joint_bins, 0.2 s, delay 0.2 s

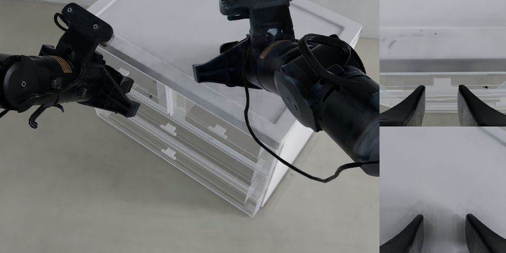R joints 32 96 -76 -14 26 20, 425 -58 245, 68 30 -67, 39 -92 -1, 37. L joints -24 94 -59 -17 15 22, 407 121 180, 63 -31 -71, -45 -89 0, 28. Camera 9 -50 710, 53 8 -84, 15 -99 0

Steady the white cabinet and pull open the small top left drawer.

128 128 128 125 128 130 94 130 109 151 118 125 140 50
